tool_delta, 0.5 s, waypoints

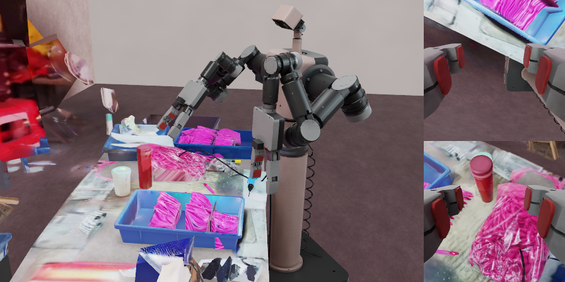R -206 644 1888, -58 74 -34, -47 3 88, 106. L 179 672 1412, -2 100 3, -33 -3 94, 106. Camera 874, 0 34 94, 100 0 0

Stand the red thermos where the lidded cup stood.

R526464524502519497500 L500500500500500500501
